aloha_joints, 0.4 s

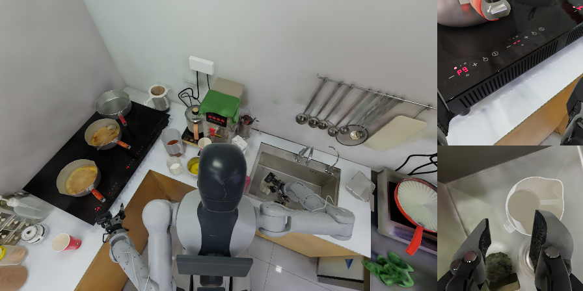R joints -47 7 9 -111 -40 -16 4, 305 -368 -4, 43 41 -80, 77 -63 9, 40. L joints 156 -99 -139 -118 51 -18 22, 65 589 160, 81 56 -14, 56 -83 -8, 113. Camera -168 8 1314, 50 -1 -86, 3 -100 3
[2.727, -1.726, -2.424, -2.053, 0.891, -0.314, 0.385, 0.94, -0.821, 0.124, 0.157, -1.930, -0.696, -0.278, 0.065, 0.33]

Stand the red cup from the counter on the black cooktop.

[2.725, -1.729, -2.493, -2.012, 0.781, -0.242, 0.302, 0.94, -0.821, 0.124, 0.157, -1.930, -0.696, -0.278, 0.065, 0.34]
